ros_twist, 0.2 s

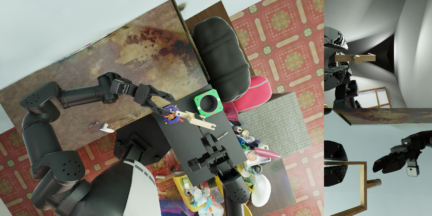R 443 8 278, 35 94 8, -5 -6 100, 7. L 402 104 303, 28 -88 38, -94 -33 -7, 32. Camera 416 173 819, -8 -7 -99, 66 -75 0

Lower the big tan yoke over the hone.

right_twist: {linear: {x: -0.002, y: -0.003, z: 0.003}, angular: {x: 0.03, y: 0.04, z: 0.00}}
right_gripper: {position: 0.000}
left_twist: {linear: {x: 0.000, y: -0.007, z: 0.012}, angular: {x: -0.05, y: -0.03, z: 0.04}}
left_gripper: {position: 0.033}
